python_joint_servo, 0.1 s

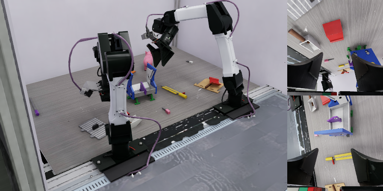R joints 14 111 95 -72 -51 -53, 314 -106 151, -18 76 -63, 88 -16 -44, 83. L joints -21 82 56 -56 3 -96, 232 167 87, 11 -10 -99, 96 -26 13, 75. Camera -726 720 745, 71 -50 -50, -58 -82 0
right.servo_j([0.249, 1.944, 1.656, -1.254, -0.891, -0.930])
right.gripper.move(0.083)
left.servo_j([-0.369, 1.437, 0.972, -0.979, 0.051, -1.676])
left.gripper.move(0.075)

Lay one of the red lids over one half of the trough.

right.gripper.move(0.084)
left.servo_j([-0.234, 1.510, 0.930, -0.939, 0.184, -1.805])
left.gripper.move(0.076)
